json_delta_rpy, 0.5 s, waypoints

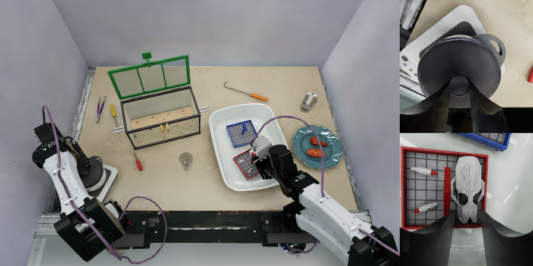R 211 -224 48, 68 24 -69, 51 -83 21, 36. L 164 426 121, 28 20 -94, 59 -81 0, 26. Camera -150 22 976, 47 0 -88, -1 -100 0

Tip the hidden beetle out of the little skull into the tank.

{"right": {"position": {"x": 2.9, "y": 1.2, "z": 2.1}, "rotation": {"roll": 0.5, "pitch": -1.4, "yaw": -0.5}, "grip": 0.42}, "left": {"position": {"x": 0.2, "y": 0.1, "z": 0.0}, "rotation": {"roll": -0.1, "pitch": 0.0, "yaw": 0.0}, "grip": 0.00}}
